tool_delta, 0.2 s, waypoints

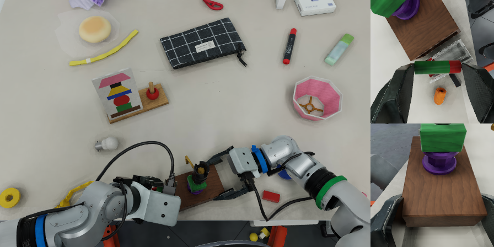R 58 647 170, -88 36 -31, -34 -2 94, 70. L -57 605 128, 39 89 23, -22 34 -91, 48. Camera 671, 0 90 44, 100 0 0

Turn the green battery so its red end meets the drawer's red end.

R499499500501499501512 L497502498501497536456
